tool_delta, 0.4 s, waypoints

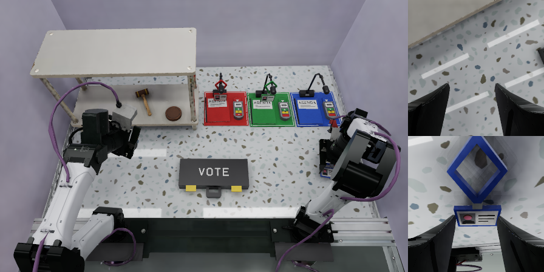R 432 934 380, 0 100 -2, 98 -1 -21, 53. L -271 791 432, 22 70 68, 91 10 -40, 63. Camera 964, -2 87 50, 100 2 0

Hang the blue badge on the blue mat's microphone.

R512492465501515499460 L522520549494505510510
